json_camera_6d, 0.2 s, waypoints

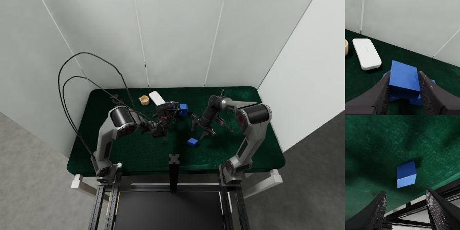R 140 102 956, -33 73 60, 64 64 -42, 60. L -22 -52 999, 13 -60 79, 92 -22 -33, 38. Camera 941, 0 -56 -83
{"right": {"position": [0.140, 0.102, 0.956], "rotation": [0.689, -0.247, 0.681, 0.644, 0.639, -0.421], "gripper": 0.060}, "left": {"position": [-0.022, -0.052, 0.999], "rotation": [-0.373, -0.768, -0.520, 0.918, -0.225, -0.326], "gripper": 0.038}}

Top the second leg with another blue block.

{"right": {"position": [0.141, 0.102, 0.956], "rotation": [0.690, -0.247, 0.681, 0.644, 0.638, -0.422], "gripper": 0.060}, "left": {"position": [-0.020, -0.057, 0.996], "rotation": [-0.385, -0.758, -0.527, 0.912, -0.225, -0.342], "gripper": 0.027}}
